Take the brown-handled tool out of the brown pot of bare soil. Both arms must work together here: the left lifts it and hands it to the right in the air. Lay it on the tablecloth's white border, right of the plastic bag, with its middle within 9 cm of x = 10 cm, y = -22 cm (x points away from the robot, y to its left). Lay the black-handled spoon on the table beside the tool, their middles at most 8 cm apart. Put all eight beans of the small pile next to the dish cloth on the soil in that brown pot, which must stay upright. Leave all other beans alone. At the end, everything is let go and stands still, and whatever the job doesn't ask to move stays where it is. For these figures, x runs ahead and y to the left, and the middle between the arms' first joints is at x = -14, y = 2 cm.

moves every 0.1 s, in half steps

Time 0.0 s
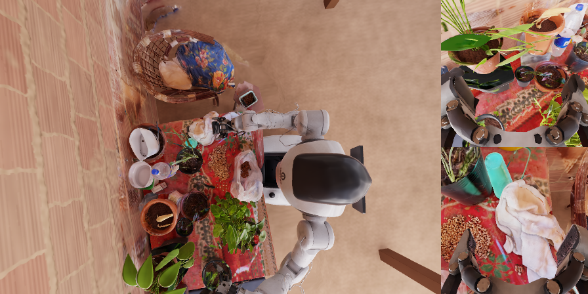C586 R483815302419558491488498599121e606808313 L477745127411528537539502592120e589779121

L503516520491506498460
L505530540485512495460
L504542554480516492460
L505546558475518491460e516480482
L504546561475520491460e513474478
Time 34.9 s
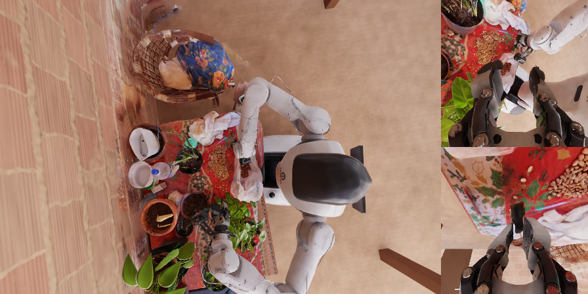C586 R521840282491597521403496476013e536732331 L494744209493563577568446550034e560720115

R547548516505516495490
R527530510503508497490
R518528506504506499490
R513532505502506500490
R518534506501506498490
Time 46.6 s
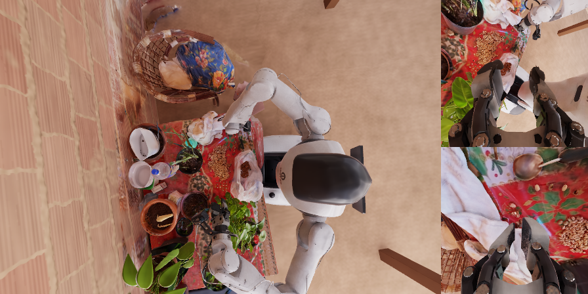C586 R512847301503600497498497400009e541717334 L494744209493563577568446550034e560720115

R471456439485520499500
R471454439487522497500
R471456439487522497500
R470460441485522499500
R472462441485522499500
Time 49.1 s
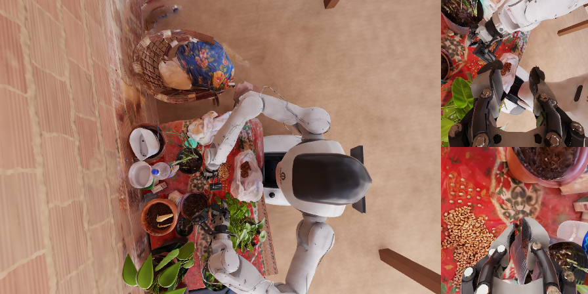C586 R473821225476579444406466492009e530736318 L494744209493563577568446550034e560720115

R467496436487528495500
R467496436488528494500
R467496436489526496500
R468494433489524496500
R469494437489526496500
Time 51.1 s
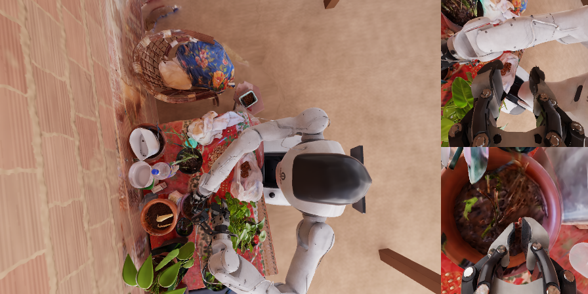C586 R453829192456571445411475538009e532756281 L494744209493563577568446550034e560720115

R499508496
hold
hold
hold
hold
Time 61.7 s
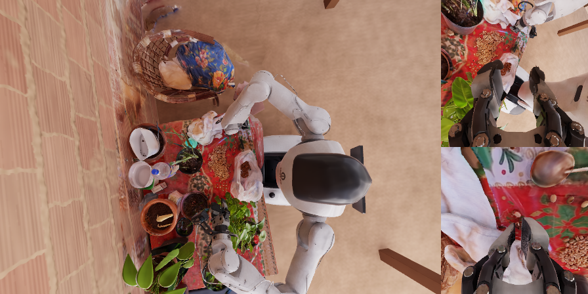C586 R510856304502600499518499402008e540727336 L494744209493563577568446550034e560720115

R496454501
R497454503
R499472502
R499490502
hold
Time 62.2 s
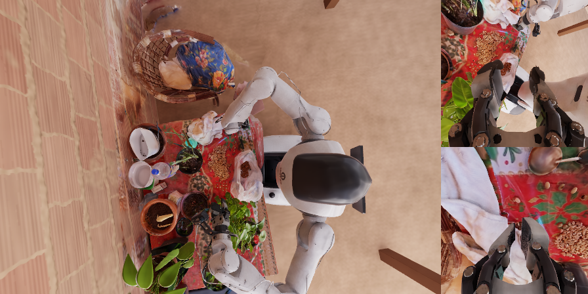C586 R510849304501600499518499402008e542721338 L494744209493563577568446550034e560720115

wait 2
R494482481498510499500
R487464460493520497500
R475448436487526499500
R473440426485532497500
R471444429485532497500
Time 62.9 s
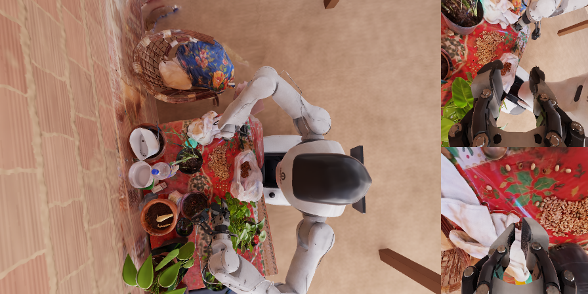C586 R506839292504599491495491401008e542720338 L494744209493563577568446550034e560720115

R471450435487528499500
R471458439487528499500
R473462438487528499500
R476466440487528499500
R475468438485528497500
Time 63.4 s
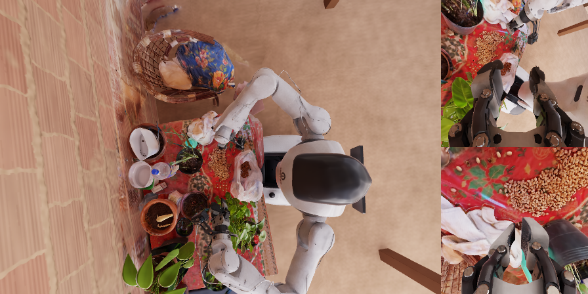C586 R500828276502598479468480407008e542720337 L494744209493563577568446550034e560720115

R473472436485530497500
R471474437485532497500
R473478435485530497500e485502479
R473480436485532497500e483498473
R470482439487532497500
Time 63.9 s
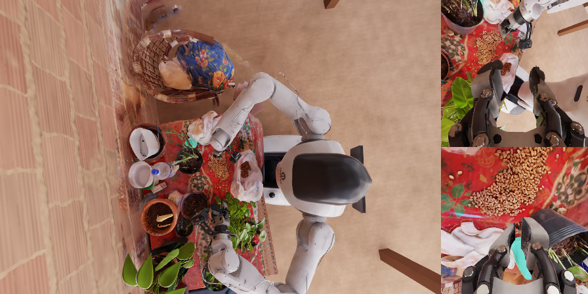C586 R492822260497594466441471425008e539723333 L494744209493563577568446550034e560720115

R469484437485532495500
R468488433483532496500
R468492433485532497500
R468494433485532497500
R470494433485530495500
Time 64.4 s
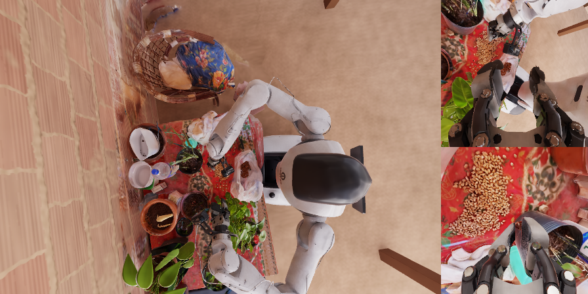C586 R485819245489589455422465449008e535727328 L494744209493563577568446550034e560720115

R469496437485530495500
R467496436485532495500
R467500436485530495500
R467500436485528495500
R465500438485530495500
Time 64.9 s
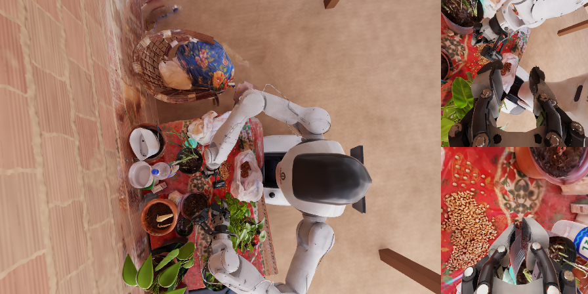C586 R474818228478582447409463482008e531734319 L494744209493563577568446550034e560720115

R465500436485530495500
R467502436487528495500
R467502436487526495500e490544457
R465500436487526495500e494546456
R465500436484528493500
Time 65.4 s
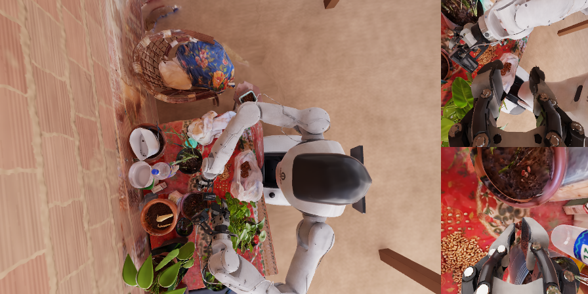C586 R465818214468577445406466507008e528742309 L494744209493563577568446550034e560720115

R465500436484526493500
R465500438487526495500
R464504441488526494500
R465510438488522494500
R479508464493512497500
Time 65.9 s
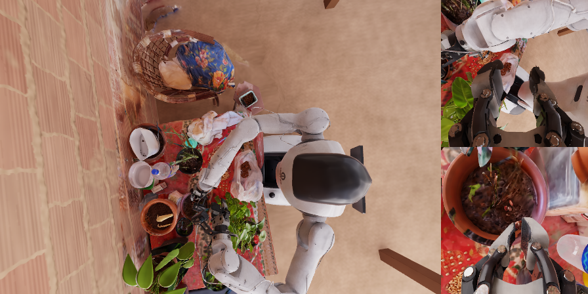C586 R456819198459572444409473533008e528750292 L494744209493563577568446550034e560720115

R485516473496508499500
R480524474496508499500
R486526468495508497500
R492516481
R495514487
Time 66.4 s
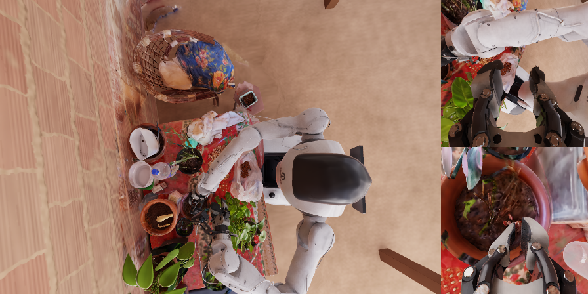C586 R452824193456571445411475538008e531754283 L494744209493563577568446550034e560720115

R493516489
R495518489
R496518493
R497516495
R497514495
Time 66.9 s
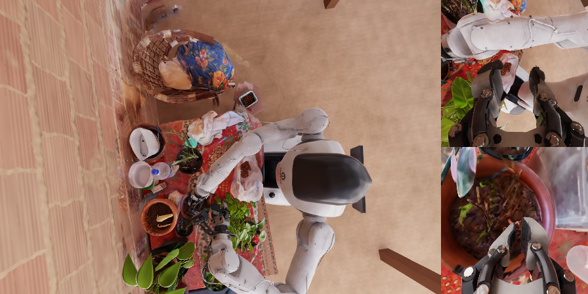C586 R450827190456571444411476539008e533757276 L494744209493563577568446550034e560720115

R496514493
R498512492
R499508496
hold
hold
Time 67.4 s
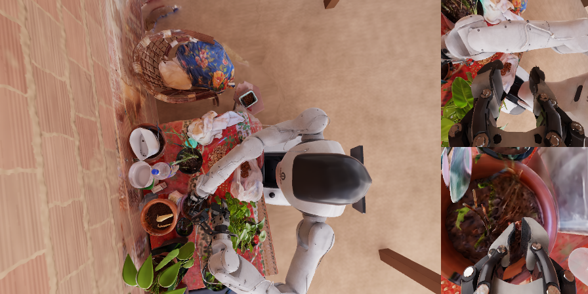C586 R450829189456571444411476539008e535758272 L494744209493563577568446550034e560720115

hold
hold
R502500500500500500514
R500500500500500500513
R498500500500500500509
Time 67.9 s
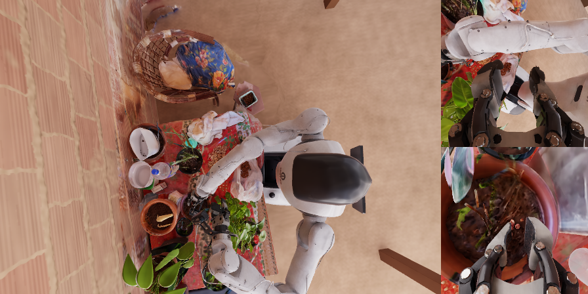C586 R450829189456571444411476539019e535758272 L494744209493563577568446550034e560720115

hold
hold
hold
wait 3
R509474514
R517448527
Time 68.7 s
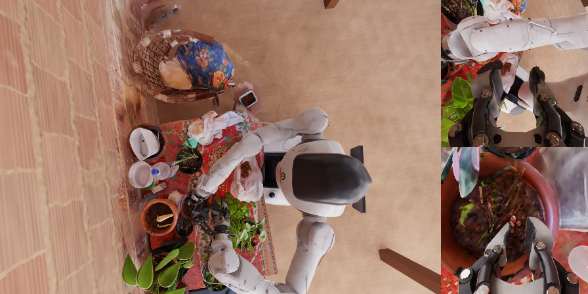C586 R452827191456571445411476539020e533756277 L494744209493563577568446550034e560720115

R524440540505502497500
R533448544508504492500
R539464546511504487500
R538474551515508484500
R540482550515508484500
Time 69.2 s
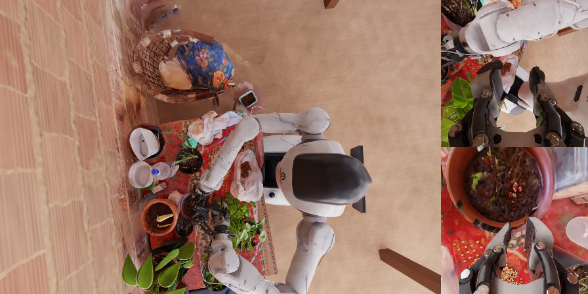C586 R461819204462581456411481541020e528747294 L494744209493563577568446550034e560720115

R538484551513506487500e498490544
R537486555513508487500e500496545
R537488553511508485500
R537492555509506488500
R534492558510506489500
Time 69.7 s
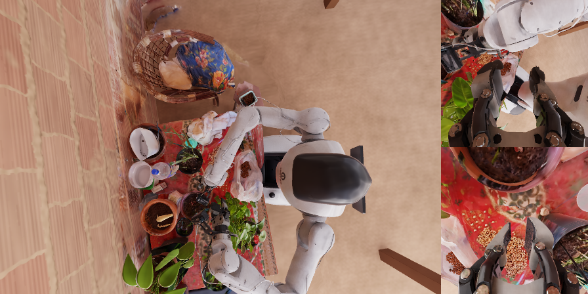C586 R471817218470590468412487545020e528744305 L494744209493563577568446550034e560720115

R534496560510506489500
R532498560510506489500
R533504562510504489500
R532504560510504489500
R533506562508506490500e512508542
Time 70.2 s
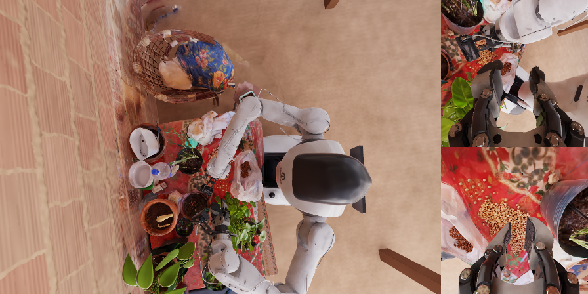C586 R479818232477595477412491547020e529742314 L494744209493563577568446550034e560720115

R530508561508504492500e514510544
R530512559506504492500
R530512559506504492500
R531516563506504492500
R530514561506504492500
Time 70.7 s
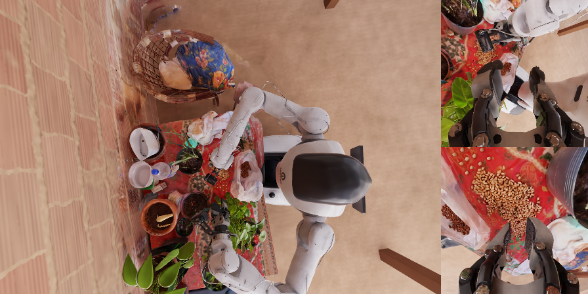C586 R487821248483597484414493550020e533743325 L494744209493563577568446550034e560720115

R529516563506504492500
R527518562507504494500
R529522561507502494500
R529522561505502495500
R527524562505502495500
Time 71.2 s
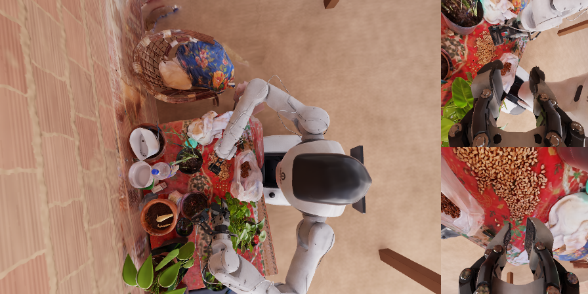C586 R494827265489599490415495552020e539744336 L494744209493563577568446550034e560720115

R529526561504502493500
R528526559504502493500
R526528560505502495500
R526528558
R528530557503502495500
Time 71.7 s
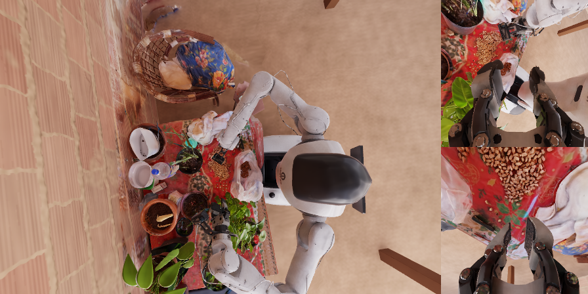C586 R501834280493600494415497553020e546745345 L494744209493563577568446550034e560720115

R528530559505502495500
R526532558
R526532558503502495500
R528534557503502495500
R514520534
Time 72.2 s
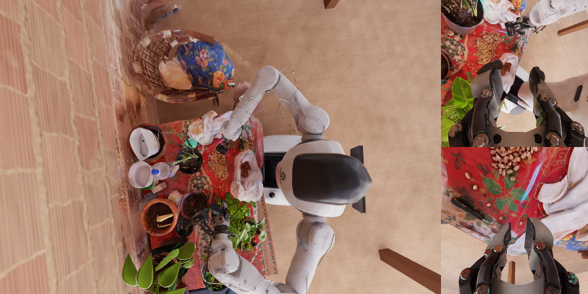C586 R506842293496600497415498553020e553746352 L494744209493563577568446550034e560720115

R515518529501502498500
R514518532
R516520535501500498500
R511512520
R508510517501502498500
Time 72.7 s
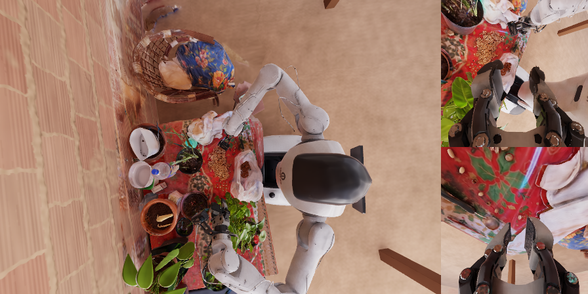C586 R510846300497600498416499554020e557747355 L494744209493563577568446550034e560720115

R508510517
R506510519
R506508515
R505508513
R505508513501500498500
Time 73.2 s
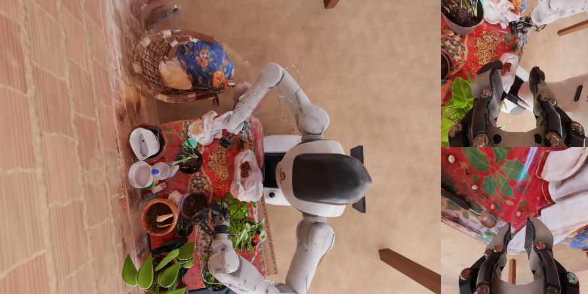C586 R511848304498600498416499554020e558747356 L494744209493563577568446550034e560720115

R505508513
R505506511
R504502507
hold
hold
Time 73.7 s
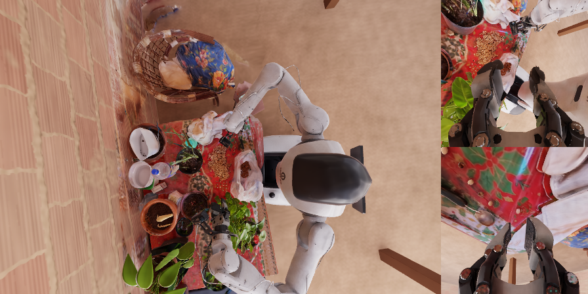C586 R512849306499600499416500554020e559747356 L494744209493563577568446550034e560720115

hold
R500514500
R500526500
R502528501
R502518501
R500514502
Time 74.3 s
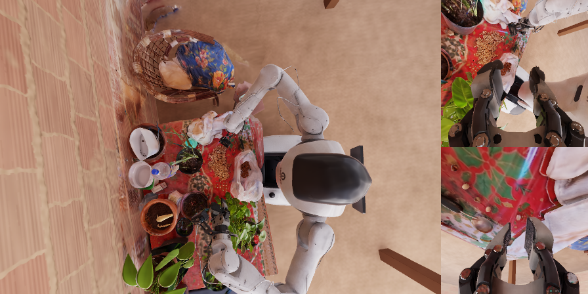C586 R512854306499600499416500554020e558749355 L494744209493563577568446550034e560720115

R500514500
R500516500
R500512500
R500510502
R498508500
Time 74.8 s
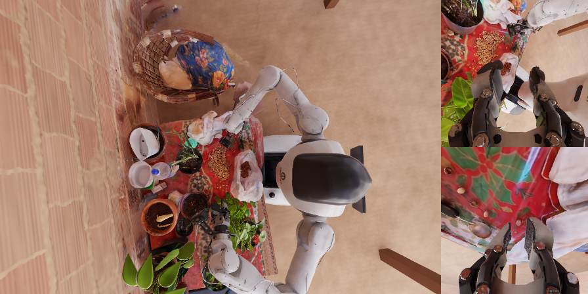C586 R512857306499600499416500554020e557750354 L494744209493563577568446550034e560720115

R500508500
R500508500
R500506500
hold
hold
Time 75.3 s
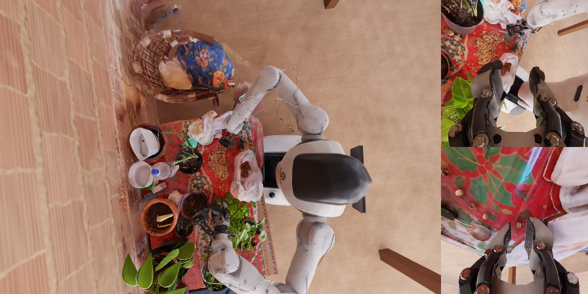C586 R512858306499600499416500554020e557751354 L494744209493563577568446550034e560720115

hold
R498502500500500500494
R498502500500500500494
R500500500500500500491
R502500500500500500492
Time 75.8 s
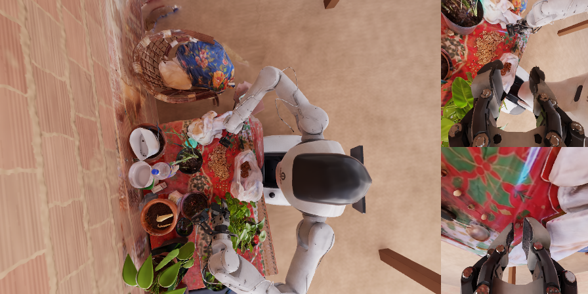C586 R512858306499600499416500554010e557751354 L494744209493563577568446550034e560720115

R502500500500500500494
R500500500500500500495
hold
hold
hold
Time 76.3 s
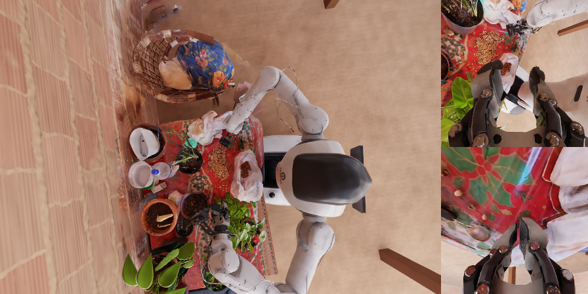C586 R512858306499600499416500554003e557750354 L494744209493563577568446550034e560720115

hold
R500500500500500500504
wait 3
R500482500
R500464500
R496454499
R495452497
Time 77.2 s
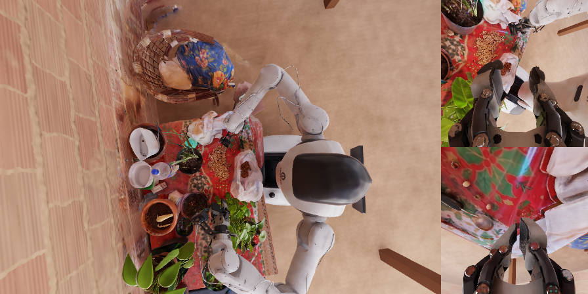C586 R513853306499600499416500554003e558749356 L494744209493563577568446550034e560720115

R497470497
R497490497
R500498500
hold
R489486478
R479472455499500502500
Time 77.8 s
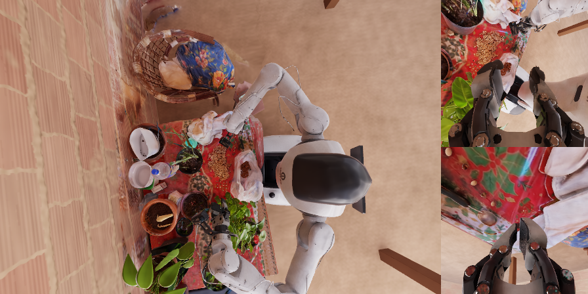C586 R511848303499600499416500554003e558747355 L494744209493563577568446550034e560720115

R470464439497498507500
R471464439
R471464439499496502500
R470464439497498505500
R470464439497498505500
